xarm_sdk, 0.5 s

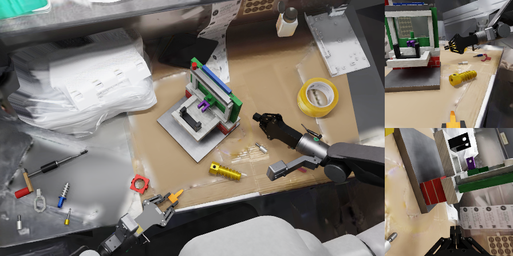R 389 -231 67, 82 53 -21, 34 -17 92, 0. L 257 73 13, 36 -90 -26, -93 -38 0, 23. Camera 108 61 1099, 29 -10 -95, -34 -94 0
right.set_servo_cartesian([389.4, -231.4, 67.3, 102.7, -18.7, 118.4])
right.set_gripper_position(0)
left.set_servo_cartesian([256.6, 73.3, 13.2, 179.4, -75.1, -67.3])
left.set_gripper_position(281)

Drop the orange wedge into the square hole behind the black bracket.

right.set_servo_cartesian([389.3, -231.4, 67.3, 102.7, -18.7, 118.3])
left.set_servo_cartesian([258.1, 72.8, 27.1, 179.4, -75.1, -67.4])
left.set_gripper_position(0)
